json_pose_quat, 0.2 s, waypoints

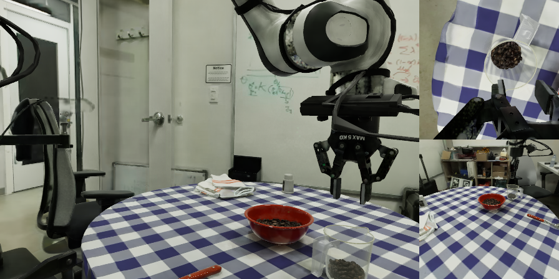R 552 -262 155, 1 1 -100, 0 100 1, 41. Camera 4 -409 294, 75 66 -8, 66 -75 1
{"arm": {"position": [0.552, -0.262, 0.155], "rotation": [0.004, 0.001, 1.000, 0.006], "gripper": 0.041}}

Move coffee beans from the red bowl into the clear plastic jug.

{"arm": {"position": [0.547, -0.262, 0.157], "rotation": [0.000, 0.000, 1.000, 0.001], "gripper": 0.040}}
